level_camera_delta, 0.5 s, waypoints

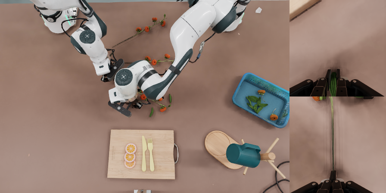R -204 1045 484, 16 98 -11, -54 0 -84, 1. L -96 1042 325, 0 100 -1, -85 0 53, 15. Camera 1059, -2 94 34, 100 2 0

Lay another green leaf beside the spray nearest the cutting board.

R500500500501501500515 L502479500501500500514
